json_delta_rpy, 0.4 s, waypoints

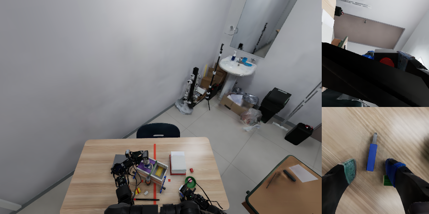R 174 -209 15, 35 37 -86, 72 -69 0, 38. L 393 74 267, 55 -83 5, 18 17 97, 28. Camera -86 -20 1222, 70 -3 -71, -3 -100 2

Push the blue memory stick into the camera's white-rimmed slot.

{"right": {"position": {"x": 1.2, "y": 1.8, "z": -2.2}, "rotation": {"roll": 0.2, "pitch": 0.0, "yaw": -0.1}, "grip": 0.35}, "left": {"position": {"x": 0.0, "y": 0.0, "z": -0.1}, "grip": 0.00}}
